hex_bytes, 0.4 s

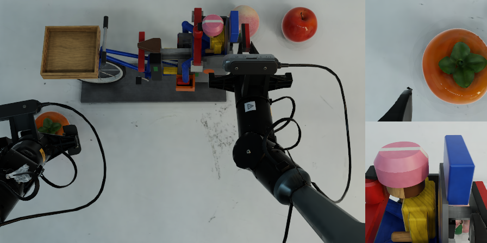R 117 733 406, -1 25 97, 100 1 1, 13. L -267 828 265, -10 86 50, 98 0 20, 96. Camera 934, 0 94 34, 100 0 0

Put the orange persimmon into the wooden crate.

7C48016E87FF7EF7F9B6E802808A5480080080004E
